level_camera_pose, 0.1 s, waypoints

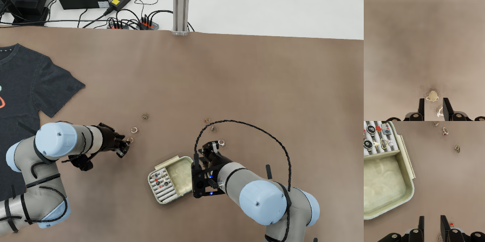R 83 728 206, -29 78 55, -8 -59 80, 24. L -177 806 277, 31 91 29, -68 0 73, 27. Camera 844, 2 92 40, 100 -3 0
R521682302471578555492441580024 L456701319531591529432500573027

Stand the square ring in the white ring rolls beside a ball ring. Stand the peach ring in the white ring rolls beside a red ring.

R525685304472580553463440571024 L456701319531591528431501573026
